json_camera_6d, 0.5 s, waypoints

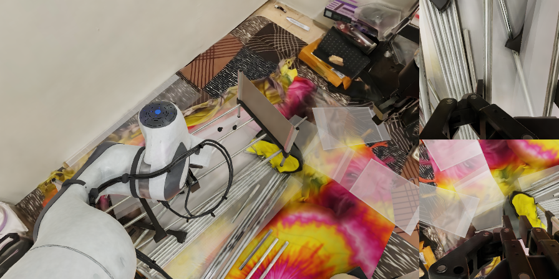R 382 -49 592, 1 45 89, -90 39 -18, 16. L -73 106 783, 6 46 89, -56 -72 41, 77. Camera 890, 0 -44 -90
{"right": {"position": [0.382, -0.049, 0.592], "rotation": [0.429, 0.806, -0.407, -0.903, 0.388, -0.184], "gripper": 0.016}, "left": {"position": [-0.073, 0.106, 0.783], "rotation": [-0.825, 0.523, -0.213, -0.561, -0.720, 0.407], "gripper": 0.077}}

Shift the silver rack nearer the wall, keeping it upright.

{"right": {"position": [0.382, -0.049, 0.591], "rotation": [0.419, 0.812, -0.406, -0.908, 0.378, -0.181], "gripper": 0.016}, "left": {"position": [-0.069, 0.099, 0.796], "rotation": [-0.818, 0.525, -0.235, -0.573, -0.715, 0.400], "gripper": 0.037}}
